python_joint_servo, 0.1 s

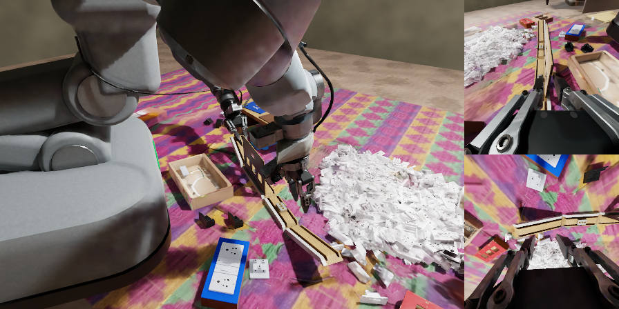R joints -22 22 -51 112 -65 27 -51, 343 -294 173, 21 0 -98, 0 100 0, 45. L joints 33 -42 43 -61 -30 -33 49, 362 136 113, 3 -87 -49, -100 0 -6, 20. Camera -5 -793 663, 28 81 -51, 95 -32 0
right.servo_j([-0.389, 0.377, -0.896, 1.951, -1.134, 0.474, -0.885])
right.gripper.move(0.045)
left.servo_j([0.581, -0.731, 0.757, -1.061, -0.530, -0.577, 0.850])
left.gripper.move(0.020)

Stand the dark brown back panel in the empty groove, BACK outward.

right.gripper.move(0.046)
left.servo_j([0.577, -0.696, 0.750, -1.073, -0.553, -0.591, 0.878])
